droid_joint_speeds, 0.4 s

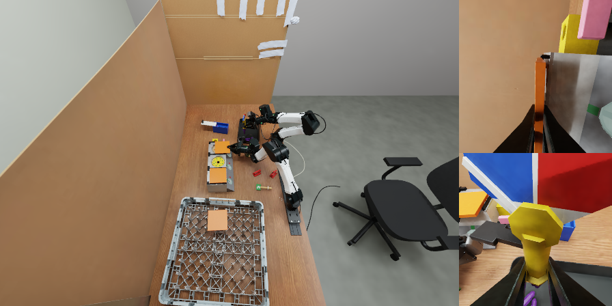R joints -40 45 17 -4 -36 -21, 258 -340 152, 90 0 -43, 0 -100 0, 23. L joints -60 139 69 71 -52 89, 384 -151 117, 99 -14 2, 1 -4 -100, 8. Camera 379 622 1060, 0 -61 -79, -100 0 0

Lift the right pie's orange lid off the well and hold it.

[0.01, 0.00, 0.00, 0.01, 0.00, 0.00, 1.00, 0.00, -0.01, -0.01, 0.00, 0.01, -0.01, 0.48]
